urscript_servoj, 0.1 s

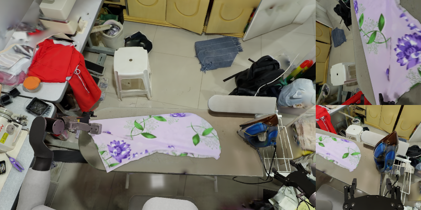R joints -65 45 106 -124 51 59 68, 257 -430 299, 76 31 -57, 39 -92 2, 71. L joints -37 68 22 -89 1 0 -77, 489 363 127, 42 -37 -83, -88 8 -48, 36. Camera 75 35 1174, 44 1 -90, 3 -100 0
servoj([-1.1332, 0.7909, 1.8535, -2.1571, 0.8977, 1.0381, 1.1818]) # right
rq_move(0) # right
servoj([-0.6504, 1.1801, 0.3830, -1.5589, 0.0088, -0.0075, -1.3524]) # left
rq_move(126) # left

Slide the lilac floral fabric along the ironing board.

servoj([-0.9366, 1.2422, 0.7261, -1.5752, 0.0401, -0.1535, -1.3912]) # left
rq_move(127) # left
